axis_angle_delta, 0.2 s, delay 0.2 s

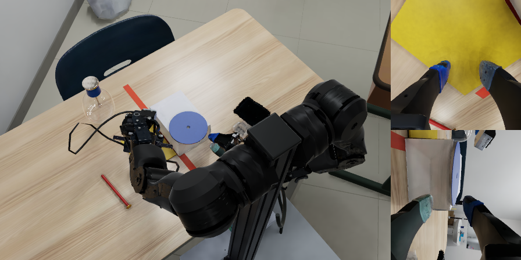R 252 -71 83, 93 35 -15, 14 5 99, 35. L 360 82 26, 12 -12 -99, -72 -69 0, 35. Camera -210 326 1150, 42 -31 -86, -59 -81 0

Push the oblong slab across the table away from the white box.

right position: 0.0 0.0 0.0; rotation: 0.56 0.09 -0.83 0.1; gripper: 3.5
left position: 0.9 -0.9 0.1; rotation: -0.74 -0.67 0.09 3.4; gripper: 3.4
